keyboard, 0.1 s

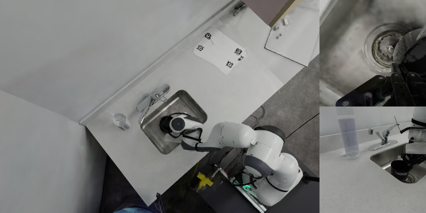R 102 1501 188, 4 99 9, -99 3 13, 6. Camera 1437, 0 98 21, 100 0 0

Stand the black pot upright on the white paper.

> r28 x5
